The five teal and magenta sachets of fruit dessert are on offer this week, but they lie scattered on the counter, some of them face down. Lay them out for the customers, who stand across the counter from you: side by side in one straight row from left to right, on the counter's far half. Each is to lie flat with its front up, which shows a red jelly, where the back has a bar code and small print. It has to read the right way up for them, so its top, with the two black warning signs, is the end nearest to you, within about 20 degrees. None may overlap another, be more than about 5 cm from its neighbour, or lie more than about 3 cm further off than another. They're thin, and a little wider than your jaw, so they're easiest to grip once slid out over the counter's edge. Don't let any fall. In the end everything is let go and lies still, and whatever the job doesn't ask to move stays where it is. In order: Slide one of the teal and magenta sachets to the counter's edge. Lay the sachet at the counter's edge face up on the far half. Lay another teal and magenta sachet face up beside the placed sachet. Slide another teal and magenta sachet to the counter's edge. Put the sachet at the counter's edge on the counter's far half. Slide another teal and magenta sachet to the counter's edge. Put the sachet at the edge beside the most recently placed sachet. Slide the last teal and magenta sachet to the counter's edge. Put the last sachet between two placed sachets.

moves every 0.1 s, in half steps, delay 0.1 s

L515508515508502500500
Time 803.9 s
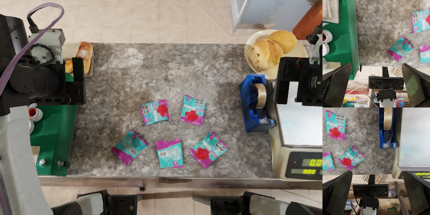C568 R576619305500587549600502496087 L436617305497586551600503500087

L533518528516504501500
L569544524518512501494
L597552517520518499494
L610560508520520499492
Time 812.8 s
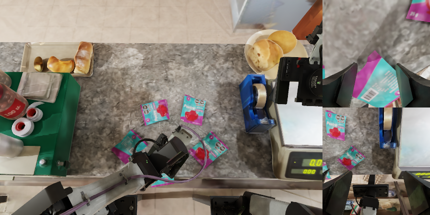C568 R576619305500587549600502496087 L501696277533586538578498437066

L488502493
L488504495
L488504497
L494490502
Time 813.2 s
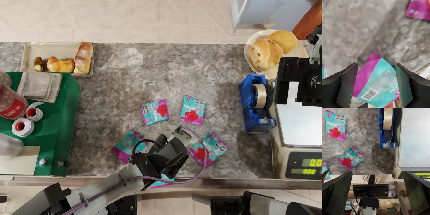C568 R576619305500587549600502496087 L500696276532587538578498437066

L501476510
L507450514
L513426519
L492420494510508529500
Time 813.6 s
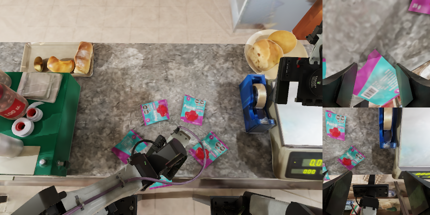C568 R576619305500587549600502496087 L500692276531587538578499438066

L462432464515518563500
L443450443531528588500
L429462446545528595500
L434470456564532584500
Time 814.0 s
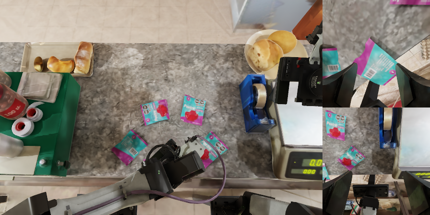C568 R576619305500587549600502496087 L500683267514588545562528426066

L448466467574534568500
L470470470574540546500
L484478471568542532500
L485488477559538521500
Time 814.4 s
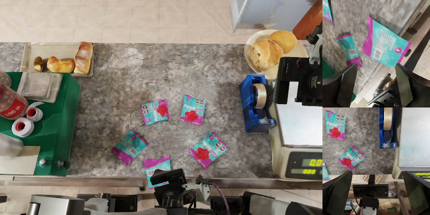C568 R576619305500587549600502496087 L497681256507573568529563428066

L479498481551534519500
L472500493543526518500
L474496499537524518500
L477492509527514513500
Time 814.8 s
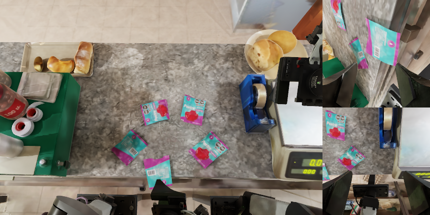C568 R576619305500587549600502496087 L495683250516561578512577437066

L481488515521506511500
L485486519517502511500
L485488517515502511500
L485488517513502511500
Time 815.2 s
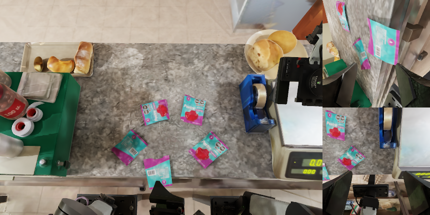C568 R576619305500587549600502496087 L495683250518559579510579439066

L485490517513502511500
L487492513511502511500
L489494511508500508500
L494496506504500504500
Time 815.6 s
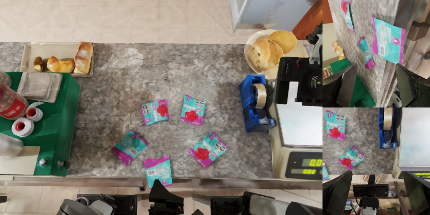C568 R576619305500587549600502496087 L493682252516555582506582443066

L498498504
hold
hold
hold
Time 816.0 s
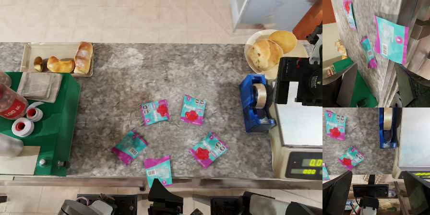C568 R576619305500587549600502496087 L493681252516554582506583444066

L497514486498492496500
L494528472496482494500
L502544470494486492500
L518552469491492487500
L521554475487496487500
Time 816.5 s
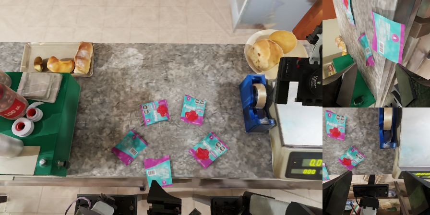C568 R576619305500587549600502496087 L491685251512551585507585448066

L523562479487498487500
L521562487487500489500
L514560497488500491500
L512550509490502493500
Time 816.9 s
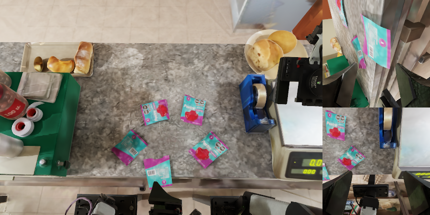C568 R576619305500587549600502496087 L492692250514552584509584446066

L511542519492502496500
L508528530494502498500
L510516535
L506506534496500496500
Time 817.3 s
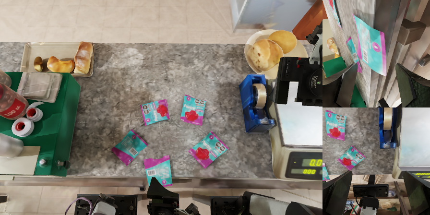C568 R576619305500587549600502496087 L489697256511553584506584446066

L506500530496498494500
L513498517496500492500
L518500507497502490500
L522502499497502490500
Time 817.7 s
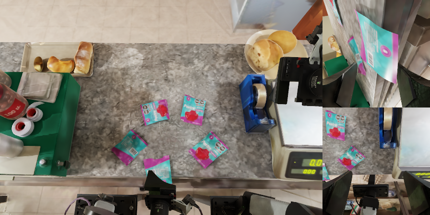C568 R576619305500587549600502496087 L487696260508553584505584446066

L522502497495502488500
L522502497495500488500
L520502497495500488500
L518502497497500490500
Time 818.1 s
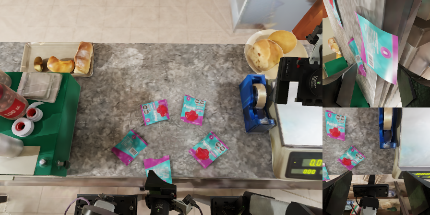C568 R576619305500587549600502496087 L488696260510554583507583445066

L512502497498500494500
L508500498
L504500498
hold
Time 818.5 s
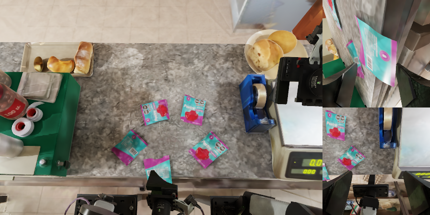C568 R576619305500587549600502496087 L489697260511555583508583445066

hold
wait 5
L504512492498500498486
L505524486498498496486
L503526484498498498475
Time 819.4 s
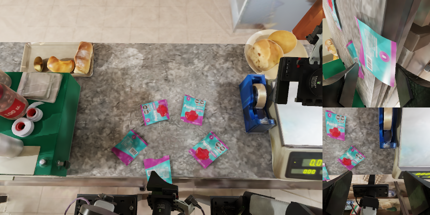C568 R576619305500587549600502496087 L490697259511554583509583445052

L501526486500500500483
L499516488500502500477
L496510492500502502487
L490502493500500506483
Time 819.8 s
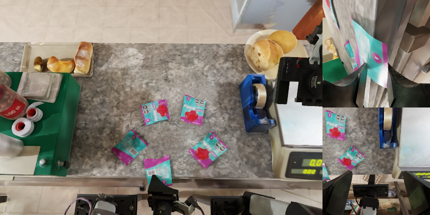C568 R576619305500587549600502496087 L490699259512552584508584447026

L484500493497498510487
L482480497497500512485
L478468497495500514488
L484456499491500510488
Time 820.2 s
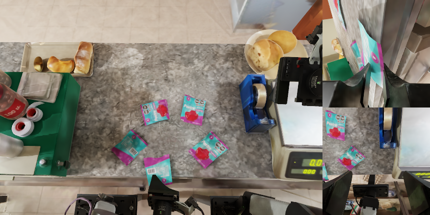C568 R576619305500587549600502496087 L490694260511549587505587450015

L490454499488500505492
L490458505488498505490
L485464509488496505493
L474462509491496514500
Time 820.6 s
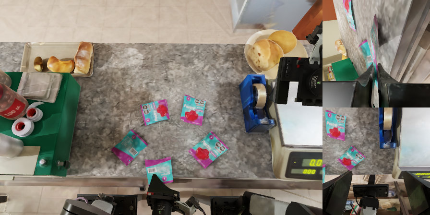C568 R576619305500587549600502496087 L491686261514551585510585448004

L466454506495498522500
L482444499495498514500
L498436494492498504496
L498452494492498502496
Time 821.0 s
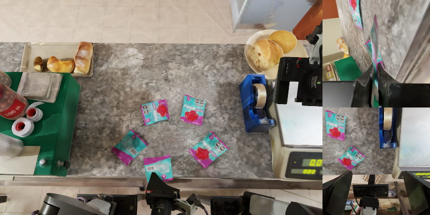C568 R576619305500587549600502496087 L491678261514552584511584447004

L488474497494500506496
L478496501495500514496
L478504499495500516496
L480504499495500514496
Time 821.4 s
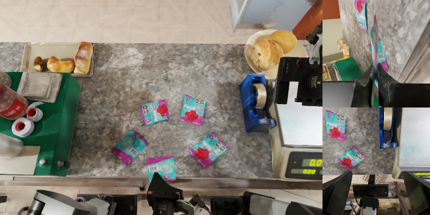C568 R576619305500587549600502496087 L492674261515552584513583446004

L482504499495498512496
L484504499495500510496
L490504499498500506496
L494502500
